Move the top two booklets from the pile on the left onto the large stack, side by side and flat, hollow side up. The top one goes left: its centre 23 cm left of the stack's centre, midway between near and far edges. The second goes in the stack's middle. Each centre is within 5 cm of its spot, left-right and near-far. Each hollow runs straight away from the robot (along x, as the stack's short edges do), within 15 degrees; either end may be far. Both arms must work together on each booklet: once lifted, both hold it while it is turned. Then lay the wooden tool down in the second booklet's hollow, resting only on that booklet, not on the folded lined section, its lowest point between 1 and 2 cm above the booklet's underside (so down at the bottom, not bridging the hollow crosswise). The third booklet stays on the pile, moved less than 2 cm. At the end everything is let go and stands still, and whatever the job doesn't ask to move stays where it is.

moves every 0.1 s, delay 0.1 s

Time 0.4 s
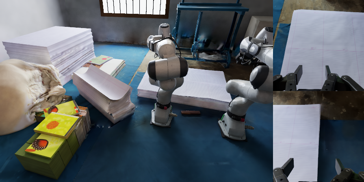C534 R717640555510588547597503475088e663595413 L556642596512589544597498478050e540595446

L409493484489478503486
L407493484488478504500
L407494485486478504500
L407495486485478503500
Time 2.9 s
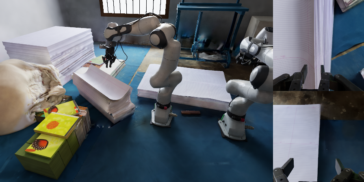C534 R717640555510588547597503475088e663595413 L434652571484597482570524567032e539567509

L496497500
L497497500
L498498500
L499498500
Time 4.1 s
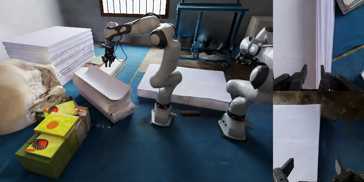C534 R717640555510588547597503475088e663595413 L433651571483597483569524568032e539567509

L494544494
L495545494
L496536495
L498527497
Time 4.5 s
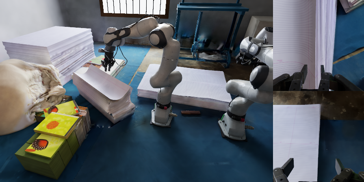C534 R717640555510588547597503475088e663595413 L431661569482597483569525568032e538567511

L499518498
L500513499
L501509499
L501508499
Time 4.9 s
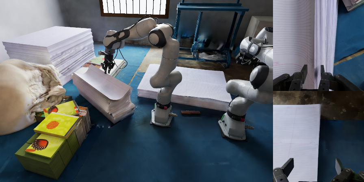C534 R717640555510588547597503475088e663595413 L430666569482597482569525568032e537567513

L501508499
L501508499
L502508499
L502507500
L501505500
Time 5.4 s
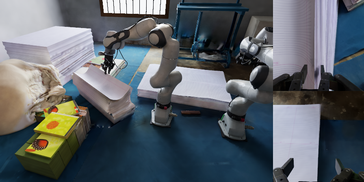C534 R717640555510588547597503475088e663595413 L430667568482597482569525568032e537567513

L501502501
hold
hold
hold
hold
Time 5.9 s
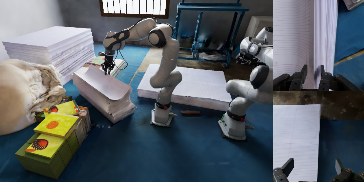C534 R717640555510588547597503475088e663595413 L430668568482597482569525568032e537567513

hold
hold
hold
L499500500
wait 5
L500500500500500500468
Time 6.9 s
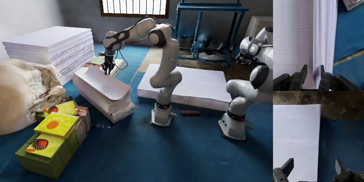C534 R717640555510588547597503475088e663595413 L431668568483597483569524569032e537567513

L500500500500500499468
L500500500500500499469
L499500500500500500486
L500500500499500500492
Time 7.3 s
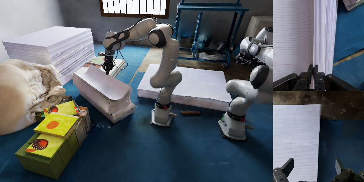C534 R717640555510588547597503475088e663595413 L431668568483597483569524569008e537567513

L500500500499500500493
L500500500499500500493
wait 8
L500497500501500499493
L500494501503500497493
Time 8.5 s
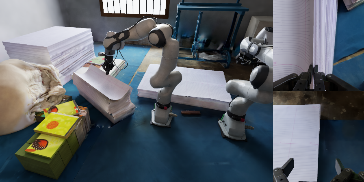C534 R717640555510588547597503475088e663595413 L431668568483597483569524569007e536567513

L502487502506500494493
L503479503510500491493
L503470504513500489493
L504465504514500487493
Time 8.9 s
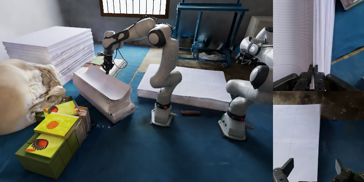C534 R717640555510588547597503475088e663595413 L431666568489598487570517569007e536567514

L503463502515500488493
L501463501514500488493
L500469500512500491493
L498475500509500493493
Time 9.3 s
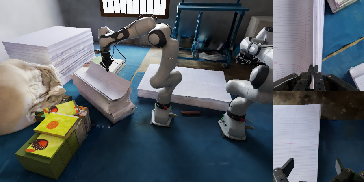C534 R717640555510588547597503475088e663595413 L432658569502600499571499570007e535567513

L498483500506500496493
L498488500504499498494
L499491500503499499494
L499491500
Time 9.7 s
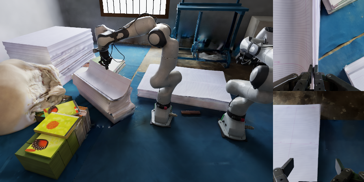C534 R717640555510588547597503475088e663595413 L432655569506600504571493570006e534568513

L499491499503499499494
L499491499503499499494
L499492499
L499494499
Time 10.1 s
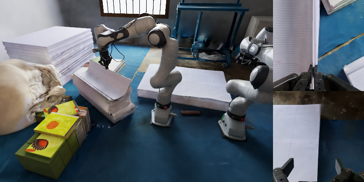C534 R717640555510588547597503475088e663595413 L431654569507600505571492570006e534568513

L500496500
L501498500
hold
hold
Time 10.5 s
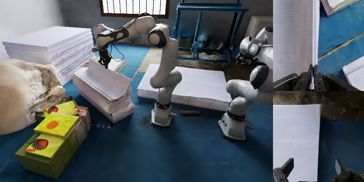C534 R717640555510588547597503475088e663595413 L431653569507600506570491571006e534568513

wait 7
L502500500500500500526
L502500500500500500526
L502500500500500500526
L502501499500500500513
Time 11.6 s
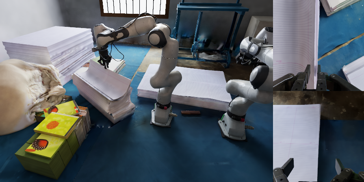C534 R717640555510588547597503475088e663595413 L431652569507600506570491571025e534568513

L502504499
L502505499
L502506499
L501505500
L501505500
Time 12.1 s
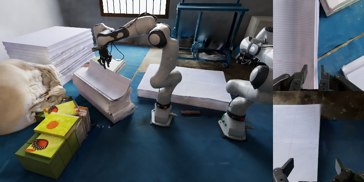C534 R717640555510588547597503475088e663595413 L431652569507600507570490571032e535568512

L500503500
L499502500
L498501501
L498500501
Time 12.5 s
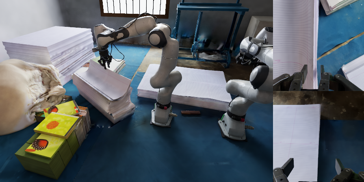C534 R717640555510588547597503475088e663595413 L432653569507600506570490570032e535568512

L498500500
L497500500
L497500500
L497500500
L498500500
L498500499
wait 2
L499502499497500503500
L499504499495500505500
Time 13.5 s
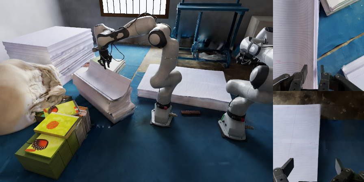C534 R717640555510588547597503475088e663595413 L431653569506600506570491571032e535568512

L500509500490501509500
L502512500487501513500
L504514500484501516500
L506514500484501518500
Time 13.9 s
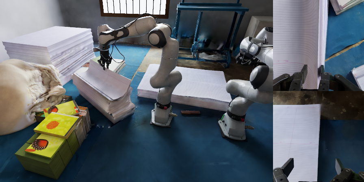C534 R717640555510588547597503475088e663595413 L429656568495600493570508571032e535567513

L507513498484501518500
L507513497485501518500
L506510496489501513500
L506507495492500509500
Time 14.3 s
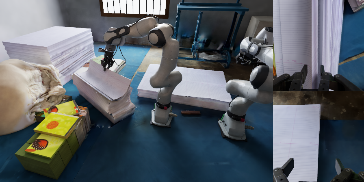C534 R717640555510588547597503475088e663595413 L429660569475593474566536566032e537567514

L504503494496500505500
L502500493
L502498494
L503498494
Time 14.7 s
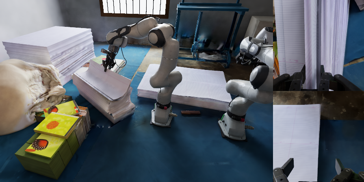C534 R717640555510588547597503475088e663595413 L429662569469590469564544563032e538567514

L503498494
L503498494
L503499495501500499468
L502499496501500499468
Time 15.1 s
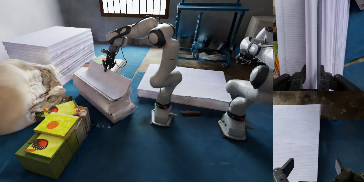C534 R717640555510588547597503475088e663595413 L430662569469590469564544563031e538567514

L500500497500500500470
L500500498500500500487
L498499500500500500492
L498498501500500500493
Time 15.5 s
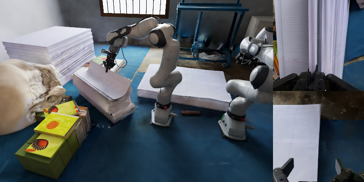C534 R717640555510588547597503475088e663595413 L431662567470590469564543564008e538567512

L498498501500500500493
L498498501
L498498501
L498498501
L498498501
L498498501
L498498501
L498498501
L498498502
L498498502
L498498502
L498498502
L498498502
L499498502
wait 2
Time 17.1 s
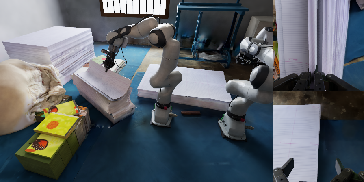C534 R717640555510588547597503475088e663595413 L430661568469590470564543564007e538567512

hold
hold
hold
R491500504499497501468 L502496502
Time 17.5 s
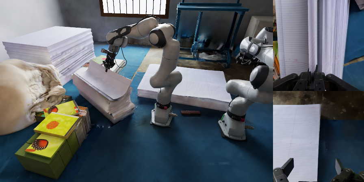C534 R717640555510588547597503475088e663595413 L430661568469590470564543564007e538567512

R482500508497495502468 L504492503499500501493
R459500518493488504469 L509480508498500502493
R438500526489482507485 L514469512496500503493
R422498535486477509500 L519459516495499504493
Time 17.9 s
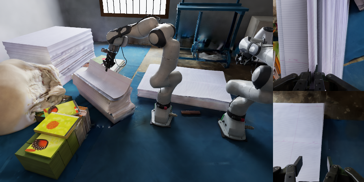C534 R711641557506589546598504480056e667594414 L430659569469590469564544563007e539567513

R416497540484474509500 L521453517495499505493
R415497543483473510500 L522453519496499506493
R416498544482473509500 L522454520496499507493
R416498544482473509500 L527461535497499507493
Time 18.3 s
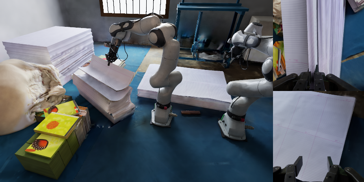C534 R686641566488593534599511504056e679583424 L436648577468588466564547561008e540567514

R416498544482473509500 L531467550496499506493
R416498543482473509500 L533480565497499505493
R416497543482473509500 L533492576497498504493
R415497544482473510500 L532502581497497503493
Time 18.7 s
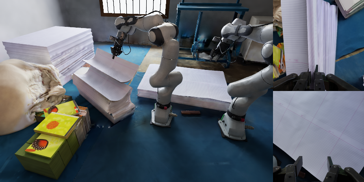C534 R661641577474596513594522527056e685570448 L446639592464587466563550560008e541567519

R415496545483473510500 L531506581497497503493
R415496545483473510500 L537506575497497503493
R415496546484473509500 L544504569497497503493
R417496545484474509500 L556502557497496503493
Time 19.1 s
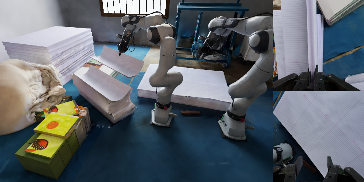C534 R635641587465593490581536546056e682566477 L459642617464586465563550559008e540571535

R418496544485474509500 L565501547498496503493
R435495537487479508500 L572500534498497503493
R451495531490484507500 L576501524499497503493
R473494521494490505500 L579501513499497502493
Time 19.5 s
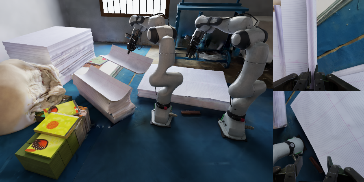C534 R613642597463588469566548557056e673572504 L480645634463586464563551559008e544576546

R487491512497494504500 L581502505499497502493
R495489505499497503500 L581502499499497503493
R497487500499498502500 L581503494499497503493
R498489498 L582504491499497503493
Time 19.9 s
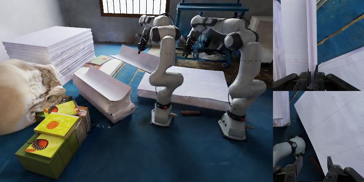C534 R608643602464586464562551560056e670578514 L507647639464586464563551559008e549576547

R498491498 L582505488499497503493
R498494499 L582506487499497503493
R499498500 L581507487498497503493
L578507487498497503493
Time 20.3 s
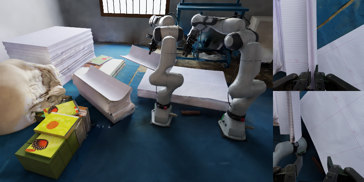C534 R608640601463585463561552560056e670578515 L535649640464587465563550559008e555576548

R500501502 L575507489498497504493
R500501502 L557504492498496504493
L540501494498496504493
R498504499 L518498495498496503493
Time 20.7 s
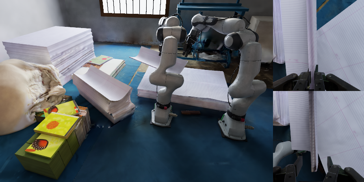C534 R608640601463585462560553560056e670578515 L559653639464586465564550558008e561577549

R497506497 L503496495499496503493
R493514493 L495495493499496503493
R491522490 L494494492499496503493
R488529487 L494494491499496503493
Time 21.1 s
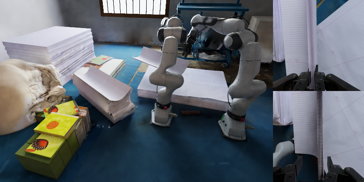C534 R607642601463584461560553560056e670579516 L563653639464586465564551558008e562579551

R487533486 L494494491499496503493
R490529486 L495495492499497503493
R493522487 L496496494
R497513490503502500500 L497497497
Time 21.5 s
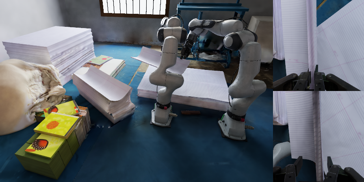C534 R603650598463584460559554559056e669579515 L562652638463585463561552560008e562579551

R500506492503502500500 L498498498
R501502493503502500500 L498498499
R502500493503501500500 L498498499
R502500493503501500500 L498499499
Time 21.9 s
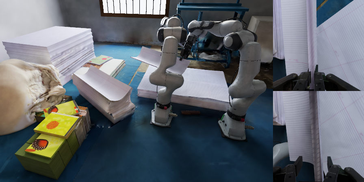C534 R602652598463584460559555559056e669578515 L562652637463585462560553560008e562579551

R502500493503501500500 L498499499
R502501492
R503504491
R503506492
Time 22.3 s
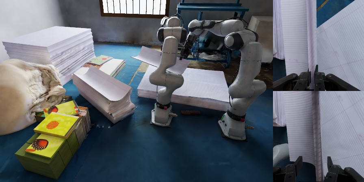C534 R602650598462585463559553560056e669577513 L561651638463585462560553560008e562579550

R503508495
R502507499 L500501498
R501504502 L500501498
R500501503 L500501499
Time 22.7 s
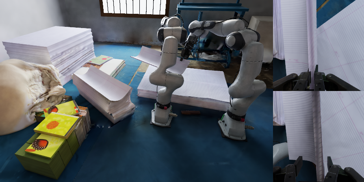C534 R603652596463585463560553560056e670576511 L561652637463585463560553560008e562579550

R498499503
R498499503
R498499503
R498499503
R499499503
R499499503
R499499503
R499500503
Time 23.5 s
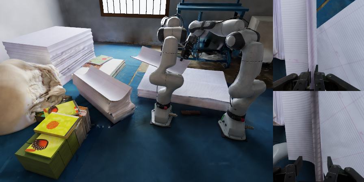C534 R603652596462585463560553560056e670576511 L561652637462585462560553560008e562578550

R499501502
hold
hold
hold
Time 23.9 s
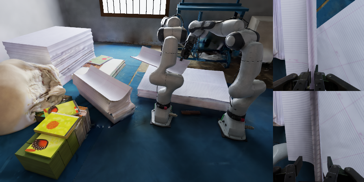C534 R602652597462585463560553560056e669576512 L561652637462585462560553560008e562578550

hold
R501498498
R501498498500500500460
R501499498499500500460
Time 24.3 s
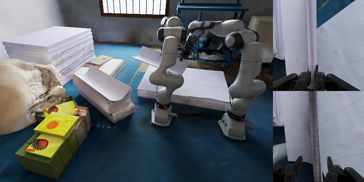C534 R602652597462585463560553560056e669577512 L561652637462585462560553560008e562578550

R501499497499500500460
R501499498500500500460
R501499499500501500476
R501499499500501500484
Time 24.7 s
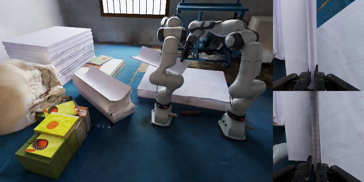C534 R602652596462585462560553560012e669577512 L561652637462585463560553560008e562578550

R501499499500501500492
R501499499500501500493
R501499499500501500493
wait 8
R499502496500503500493 L502502499500502500493
R498504492500505500493 L504505499500505500493
R493511484501511500493 L509510499500511500493
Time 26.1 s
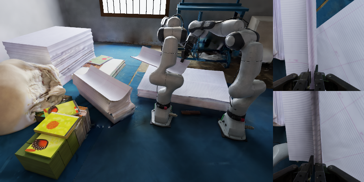C534 R602652596462584462561554559007e669576511 L562652637462585463561553559007e563578550

R488516477501517500493 L512515498500516500493
R483520471502521500493 L515518496501521500493
R480522467502523499493 L517520493501523500493
R477522466502524499493 L518519491501524500493
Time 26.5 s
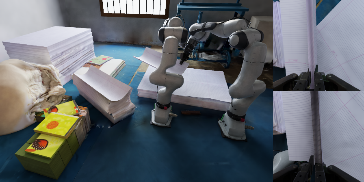C534 R599656591456584468569554548007e671572504 L565657638457585469570553548007e564578548

R476521467502524499493 L517519489501524500493
R473521470502524500493 L516518489501524500493
R472522473502523500493 L515518489501523500493
R470522477503523499493 L514518490501523500493
